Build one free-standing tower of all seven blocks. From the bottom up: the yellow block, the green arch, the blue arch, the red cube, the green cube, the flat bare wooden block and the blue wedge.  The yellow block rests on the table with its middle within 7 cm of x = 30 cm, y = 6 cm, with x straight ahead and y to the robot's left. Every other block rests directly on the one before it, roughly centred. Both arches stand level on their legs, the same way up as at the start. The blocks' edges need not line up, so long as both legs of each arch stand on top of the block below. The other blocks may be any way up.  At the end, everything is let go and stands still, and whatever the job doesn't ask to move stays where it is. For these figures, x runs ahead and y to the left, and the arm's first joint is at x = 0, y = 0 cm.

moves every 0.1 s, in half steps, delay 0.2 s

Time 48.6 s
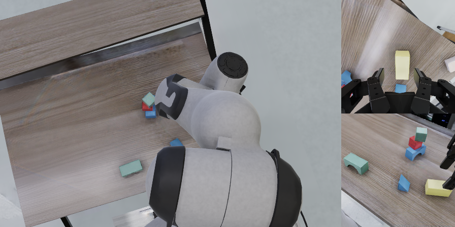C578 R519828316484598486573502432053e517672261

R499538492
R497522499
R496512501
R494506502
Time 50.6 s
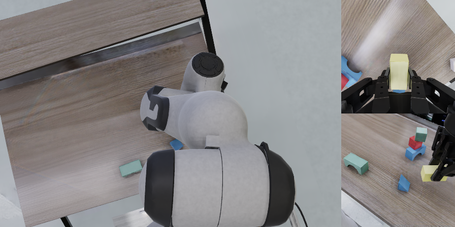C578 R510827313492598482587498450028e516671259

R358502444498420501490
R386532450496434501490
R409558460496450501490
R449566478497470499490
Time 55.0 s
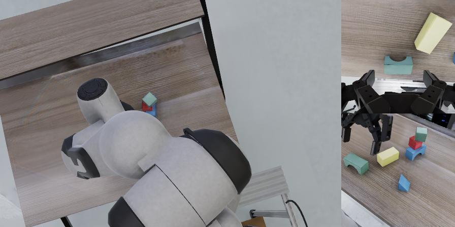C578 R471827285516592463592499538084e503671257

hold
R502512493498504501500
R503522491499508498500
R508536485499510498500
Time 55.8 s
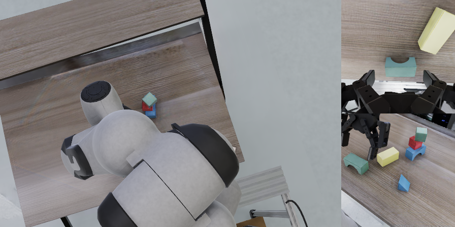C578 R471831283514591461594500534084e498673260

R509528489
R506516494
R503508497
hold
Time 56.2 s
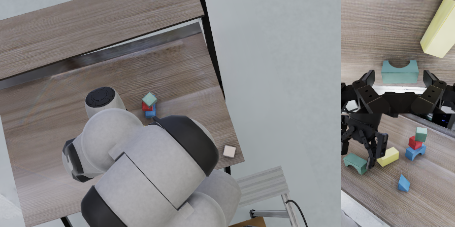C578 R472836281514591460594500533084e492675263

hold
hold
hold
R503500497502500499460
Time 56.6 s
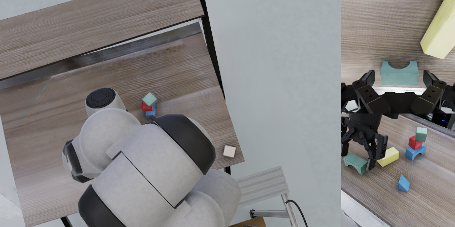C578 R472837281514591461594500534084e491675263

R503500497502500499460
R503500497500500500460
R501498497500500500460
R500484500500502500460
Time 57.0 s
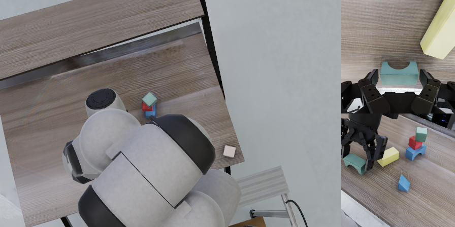C578 R472837281514591461594500534068e491675263

R500470500500502500460
R502446506503488501460
R504424511504476505460
R510418524506452506490
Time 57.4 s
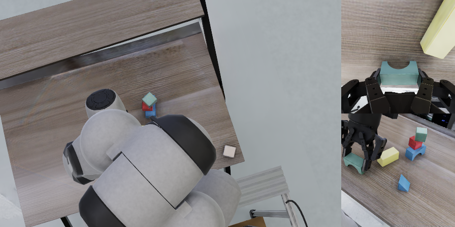C578 R472837281514591462594500535058e493674262

R515420535509434510490
R523436545509420508490
R528452550506410506490
R532468553502404499490
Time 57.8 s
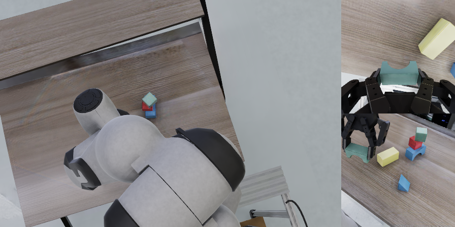C578 R472829285521593471581500559058e502671257

R535478556500400494490
R534486561498402488490
R532490567498406486490
R529496572497422484490
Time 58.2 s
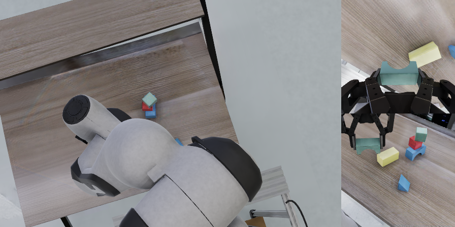C578 R474825291530595486543500590058e507671254

R530506574496438482490
R526516561498462486490
R522524550498478488490
R516524537499490492490
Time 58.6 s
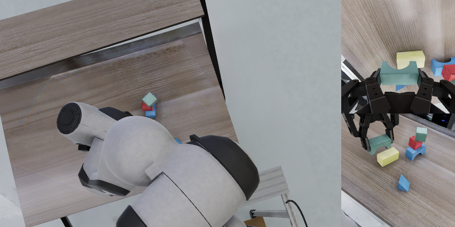C578 R477825298537593499505500600058e505671255

R512520530500494494490
R510512526
R510506526
R510502524
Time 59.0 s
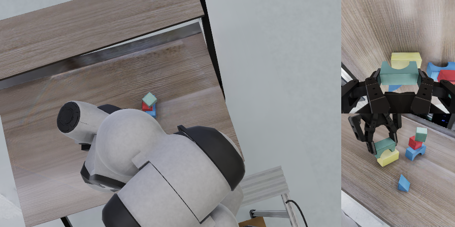C578 R478828301539592500499501600058e501672259

R510498524
R510498524
R509498520
R507500515
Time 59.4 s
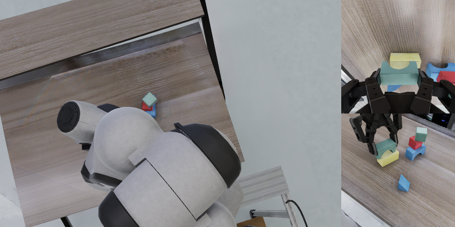C578 R478829302540592500498501600058e499672260

R504500507
hold
hold
hold
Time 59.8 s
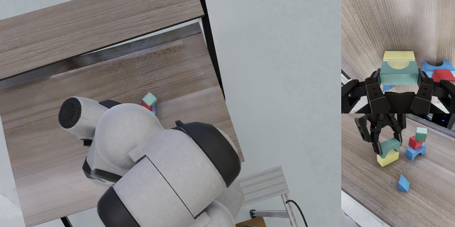C578 R479829304540592501498500600058e499673260

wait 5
R500500500
R500502500
R498504501
R498504501
R498504501500500500527
R498506501500500500527
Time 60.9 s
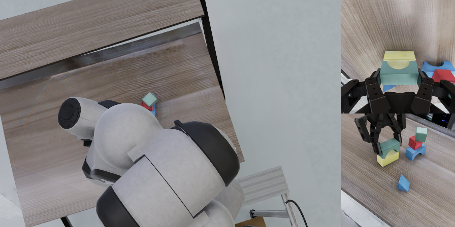C578 R479829304541591501497500600058e499673261

R498492501500500500527
R498478501500500500521
R499444504504510505513
R501414508507520510500
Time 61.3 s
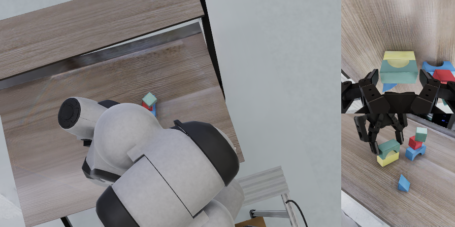C578 R479829304541591501497500600076e500672260

R503398522511542522469
R507394534517560532469
R515410548517576539472
R521430554515584541481
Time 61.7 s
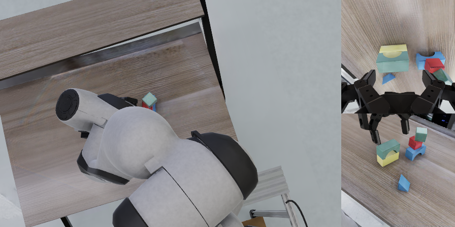C578 R479820308539592500508497600077e507671255

R523454560510584539489
R519474565507580536500
R511492568505564528500
R509508568503550522500
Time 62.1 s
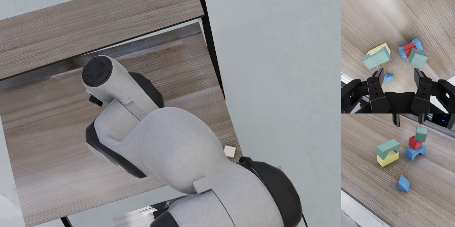C578 R483810318521598495546495589053e519670248

R503522549502532514500
R500534532502520508500
R497530516501510504500
R496522508501506504500
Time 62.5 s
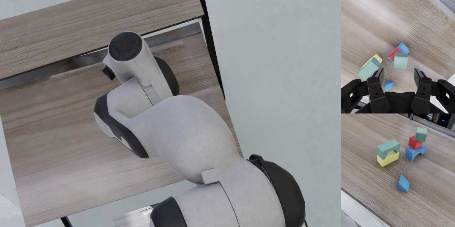C578 R485809326510599493565499576053e519670250

R494512506501504504500
R493506504502504506500
R491504505502504506500
R491504505502504506500
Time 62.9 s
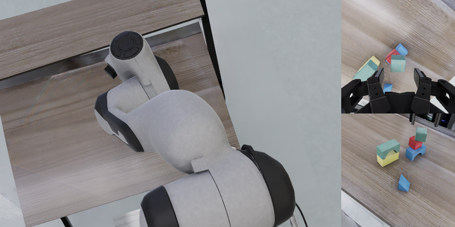C578 R486812327510599492566499575053e516670253

R494504502
R496504499
R497504497
R497502497
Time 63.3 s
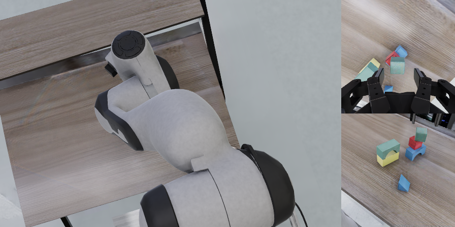C578 R485812328508599493568500573053e516670254

R499502496
hold
hold
hold
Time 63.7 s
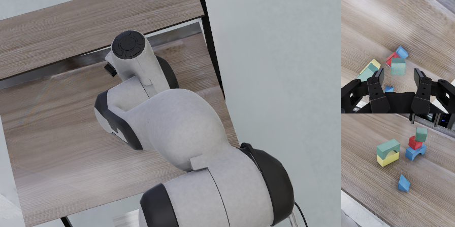C578 R485813328508599493568500573053e516670254

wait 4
R499516498500504500500
R501532497500506500500
R503546495
R505556496
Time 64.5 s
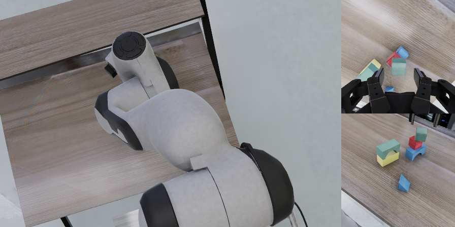C578 R485813327507599493568500573053e515670255

R506548498
R504536501
R501522502
R499510503
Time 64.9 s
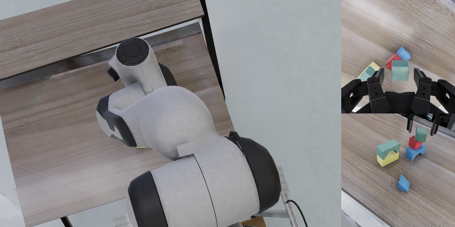C578 R485820326507600493570501572053e511671259

R499504504
R497502505
R499502504
R499502504
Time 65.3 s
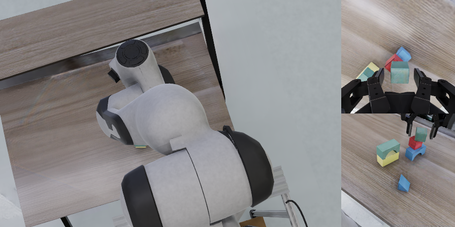C578 R486822326507599493570500572053e509672261

R499502504499500498460
R499500504499500498460
R499500504500502500460
R499500503500502500460
R501488502500502500468
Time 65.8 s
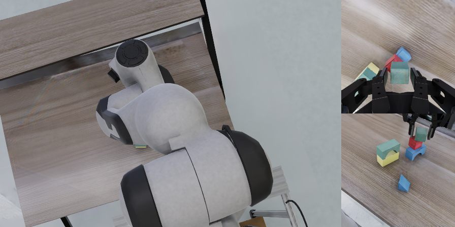C578 R485822326507599493570500572037e509672261

R500476500499500498471
R492464501499498498471
R484452501499498498471
R456472506500488500490
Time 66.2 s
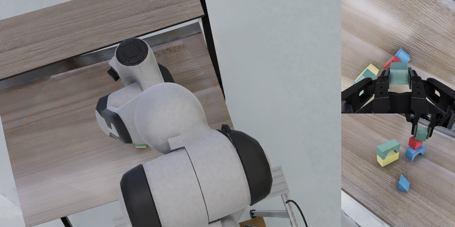C578 R485821327507599493570500572029e509672261

R432494509500480500490
R417534510499466498490
R411568512497456497490
R431590514499460496490
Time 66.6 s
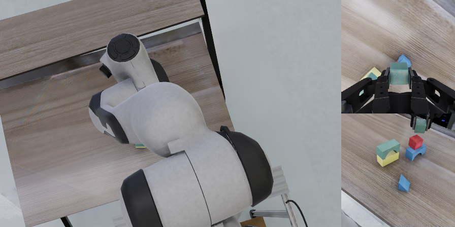C578 R479819329507600494565500576029e507672261

R450602516498468494490
R475586514498480494490
R489566512499488496490
R495540510
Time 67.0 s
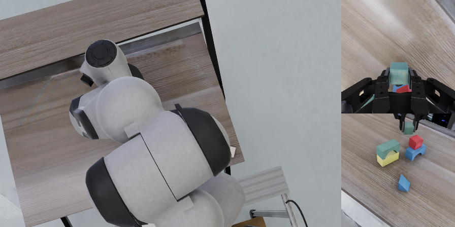C578 R468829330508600495550500587029e494676268

R496522508
R497508505
R497500503
R497498503
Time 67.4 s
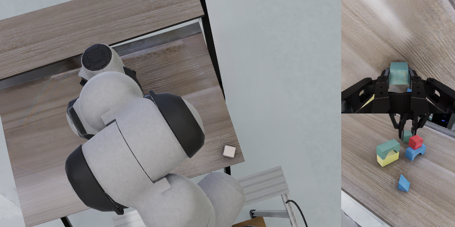C578 R468836331511599495547499588029e486680274

R496498501
hold
hold
hold
